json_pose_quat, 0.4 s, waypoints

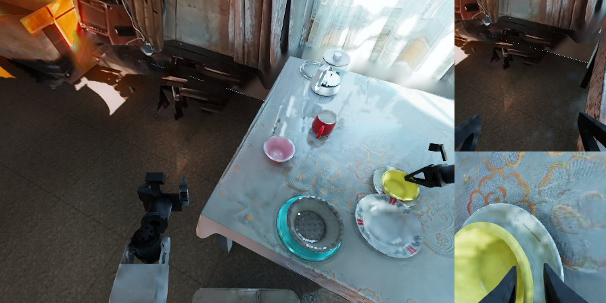R 509 -557 45, 28 53 -80, 34 -83 -44, 24. L 446 253 144, 93 1 -37, 1 -100 0, 89. Base. Head 0 57. Camera 154 58 763, 54 3 -84, 1 -100 -2
{"right": {"position": [0.509, -0.557, 0.045], "rotation": [0.259, -0.939, -0.130, -0.188], "gripper": 0.024}, "left": {"position": [0.446, 0.253, 0.144], "rotation": [0.005, -0.827, -0.002, -0.562], "gripper": 0.089}, "base": [0.000, 0.000, 0.000], "head": [0.000, 0.998]}

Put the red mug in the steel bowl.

{"right": {"position": [0.503, -0.557, 0.055], "gripper": 0.050}, "left": {"position": [0.446, 0.253, 0.145], "rotation": [0.005, -0.828, -0.003, -0.561]}, "base": [0.000, 0.000, 0.001], "head": [0.000, 0.999]}
